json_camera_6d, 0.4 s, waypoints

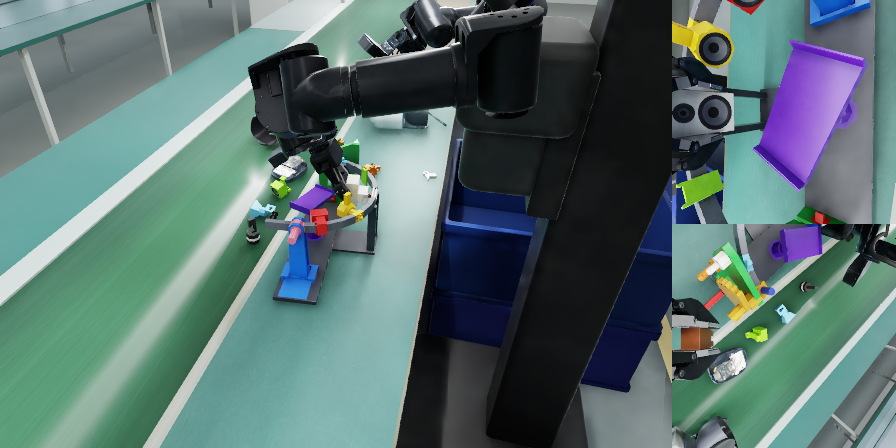R 40 -335 1381, -69 65 31, -48 -73 48, 20. L 27 -86 1213, 49 76 44, 16 -57 81, 44. Camera 788, 0 -82 -57
{"right": {"position": [0.040, -0.335, 1.381], "rotation": [-0.540, -0.186, -0.821, -0.478, -0.735, 0.481], "gripper": 0.020}, "left": {"position": [0.027, -0.086, 1.213], "rotation": [-0.857, 0.324, 0.400, 0.161, -0.569, 0.807], "gripper": 0.044}}

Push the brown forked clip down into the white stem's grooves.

{"right": {"position": [0.040, -0.335, 1.381], "rotation": [-0.541, -0.187, -0.820, -0.477, -0.735, 0.482], "gripper": 0.009}, "left": {"position": [0.036, -0.086, 1.212], "rotation": [-0.857, 0.323, 0.402, 0.164, -0.568, 0.807], "gripper": 0.032}}
